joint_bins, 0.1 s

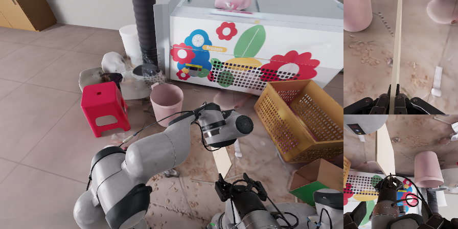R joints 94 -92 21 -156 -41 67 -105, 136 -191 539, 85 -1 -53, 0 100 -1, 89. L joints -16 5 -41 -109 32 127 -84, 428 -243 377, 47 -5 -88, 13 -98 12, 6. Camera -46 35 1117, 64 0 -77, -1 -100 0

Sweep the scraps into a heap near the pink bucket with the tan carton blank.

128 128 128 128 128 128 128 255 127 133 128 131 130 134 130 0
